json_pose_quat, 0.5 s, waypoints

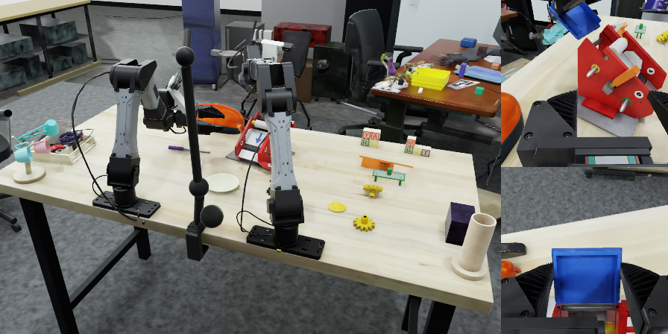R 546 -41 193, 81 -15 -57, -18 -98 1, 83. L 418 126 129, 38 -92 -5, -93 -38 -1, 93. Camera -879 -484 740, 81 31 -49, 36 -93 0
{"right": {"position": [0.546, -0.041, 0.193], "rotation": [0.045, 0.883, -0.079, 0.460], "gripper": 0.083}, "left": {"position": [0.418, 0.126, 0.129], "rotation": [0.380, 0.601, -0.407, 0.573], "gripper": 0.093}}

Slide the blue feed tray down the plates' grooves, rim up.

{"right": {"position": [0.541, -0.041, 0.188], "rotation": [0.045, 0.884, -0.080, 0.459], "gripper": 0.041}}
